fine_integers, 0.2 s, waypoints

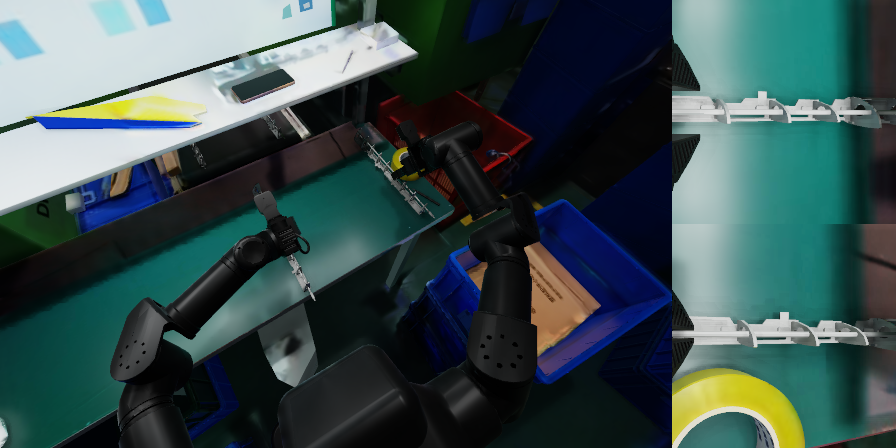R 604 -540 51, 46 0 -89, 1 -100 0, 5. L 575 -70 55, 46 -1 -89, 0 -100 1, 32. Camera 96 -1 864, 46 -26 -85, -49 -87 0
60404,-53995,5106,-30484,-90,-7462,532,57511,-7039,5470,30447,39,7475,3150

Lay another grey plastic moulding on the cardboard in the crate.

54911,-57281,11748,-30544,-206,-7679,0,56855,-2220,11573,30436,-47,7528,3219
